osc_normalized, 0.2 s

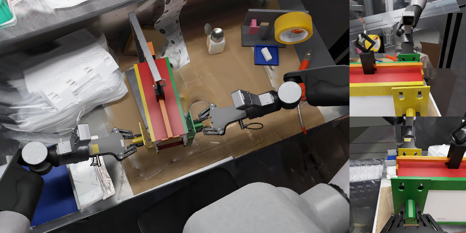R 308 -95 154, 23 93 -29, 97 -26 -4, 17. L 353 67 151, -25 -92 -29, -97 25 4, 17. Camera 135 75 1077, 24 -13 -96, -49 -87 0

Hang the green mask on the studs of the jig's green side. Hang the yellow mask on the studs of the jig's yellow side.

[0.011, 0.009, -0.001, -0.020, 0.001, -0.003, 1.00, -0.003, -0.020, -0.001, -0.001, -0.001, -0.004, 1.00]
